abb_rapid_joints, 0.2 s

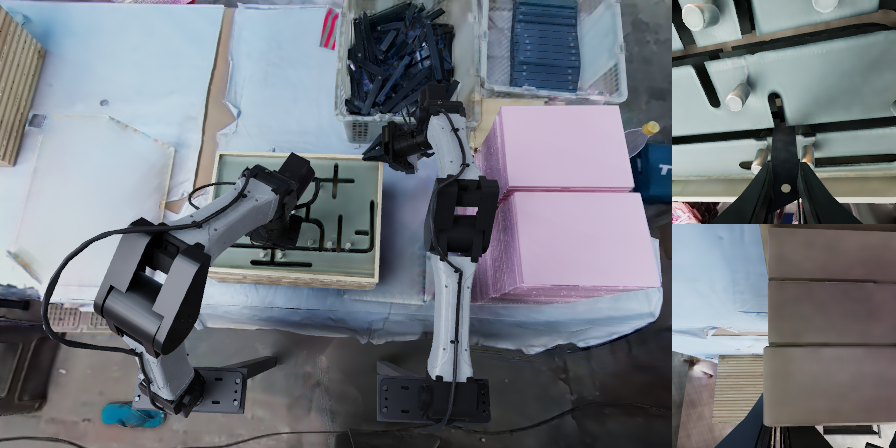R joints 0 164 138 -64 -50 89, 522 -102 162, 0 77 -64, -100 -1 -2, 6. L joints -26 117 74 -54 -5 -17, 301 98 194, -8 14 -99, -18 -98 -12, 17. Camera 103 -48 1006, 28 2 -96, 4 -100 -1
T_ROB_R: MoveAbsJ [-0.3,163.8,138.4,-64.2,-50.0,89.2], vmax, fine, tool0;
T_ROB_R: g_MoveTo 6.4;
T_ROB_L: MoveAbsJ [-26.4,117.1,74.0,-54.5,-5.0,-16.7], vmax, fine, tool0;
T_ROB_L: g_MoveTo 16.6;

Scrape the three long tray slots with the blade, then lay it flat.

T_ROB_R: g_MoveTo 0.0;
T_ROB_L: MoveAbsJ [-28.1,118.5,76.6,-55.6,-2.2,-29.0], vmax, fine, tool0;
T_ROB_L: g_MoveTo 0.0;
